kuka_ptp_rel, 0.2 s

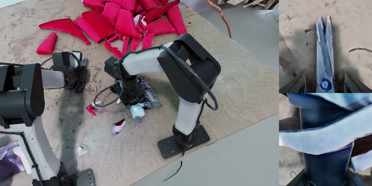R joints 29 98 55 -51 -1 22, 225 -101 23, -7 -2 -100, 13 -99 1, 42. L joints -15 120 64 13 7 7, 491 76 14, 66 -31 -69, -42 -91 1, 47. Camera -123 0 709, 48 -18 -86, -36 -93 0

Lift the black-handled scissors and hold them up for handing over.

R: PTP_REL {A1 0.01, A2 -0.04, A3 -0.05, A4 -0.10, A5 0.16, A6 0.08}
R: GRIP(0.0)
L: PTP_REL {A1 0.07, A2 -0.01, A3 0.15, A4 -0.17, A5 0.05, A6 0.05}
L: GRIP(46.4)
